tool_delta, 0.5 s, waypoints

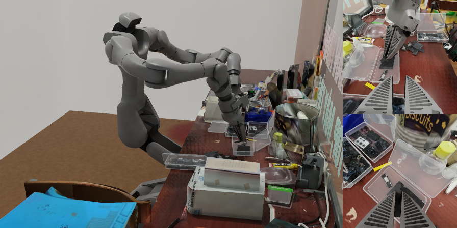R 329 738 1695, 38 90 21, 49 -1 -87, 11. L 301 695 1823, -8 71 -70, -99 0 12, 29. Base. Camera 796, 0 34 94, 100 0 0

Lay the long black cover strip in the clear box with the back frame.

R493507528500500500498 L500500500500500500501 B499500501
